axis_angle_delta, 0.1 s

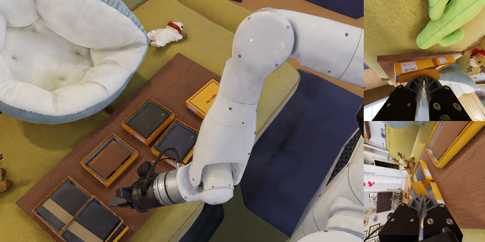R 449 200 89, 68 50 -53, -30 -47 -83, 0. L 456 342 74, 51 -69 -51, 86 38 34, 0. Camera 114 362 974, 32 -45 -83, -81 -59 0

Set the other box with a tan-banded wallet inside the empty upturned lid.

right position: -0.2 0.8 -0.2; rotation: 0.86 0.45 0.23 0.7
left position: -0.1 -0.1 -0.2; rotation: -0.59 0.05 -0.80 0.8
